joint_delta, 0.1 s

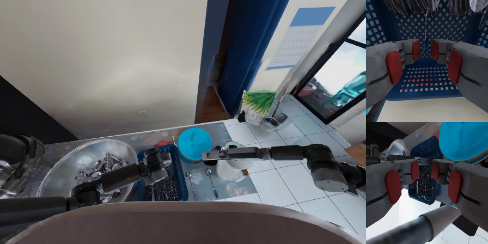R joints -88 41 -146 134 33 -40 -123, 357 -120 314, 25 73 -64, 20 -68 -71, 33. L joints -102 -114 150 -51 16 75 102, 407 152 60, 24 5 -97, -18 98 0, 30. Torso joints 278. Base. Head 0 50. Camera 78 0 943, 63 0 -77, 0 -100 0

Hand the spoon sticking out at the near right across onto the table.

R500500500500500500500495 L494498497517494491501509 B500500500
